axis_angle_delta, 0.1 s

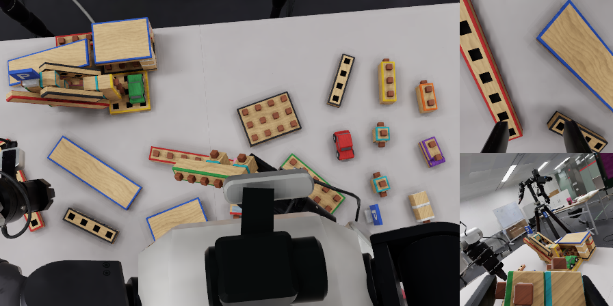R 190 -11 236, 67 73 12, 69 -55 -46, 75. L 205 428 83, 14 -12 -98, 7 -99 13, 51. Camera 82 21 1224, 15 -2 -99, -10 -100 0

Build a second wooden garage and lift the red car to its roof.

right position: 0.0 0.0 0.0; gripper: 3.4
left position: 0.3 1.7 -0.9; rotation: 0.12 0.62 0.78 5.9; gripper: 5.2
